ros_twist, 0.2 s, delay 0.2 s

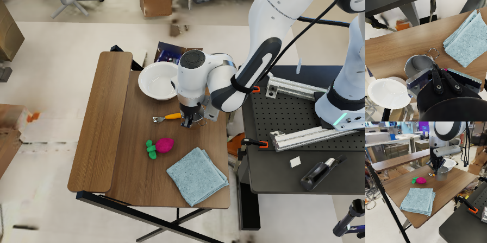R 554 101 105, 0 -1 -100, 21 98 -1, 5. Camera 546 689 1057, 3 -53 -85, -100 -6 0

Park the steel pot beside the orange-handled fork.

twist: {linear: {x: -0.003, y: -0.001, z: -0.056}, angular: {x: 0.00, y: 0.01, z: -0.01}}
gripper: {position: 0.000}
